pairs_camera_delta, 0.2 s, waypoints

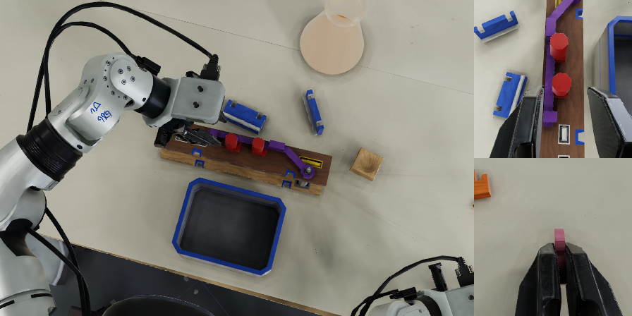R 338 199 865, 83 -8 55, 25 94 -24, 5. L -27 -38 808, 66 35 66, -23 94 -26, 28. Camera 918, 0 -25 -97

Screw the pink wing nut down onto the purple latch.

R: position x=-19 y=-19 z=-20 rotation rx=-0.2 ry=-2.5 rz=-11.9 grip=-5 | L: position x=-25 y=-10 z=+25 rotation rx=+2.3 ry=-10.6 rz=+3.2 grip=+1
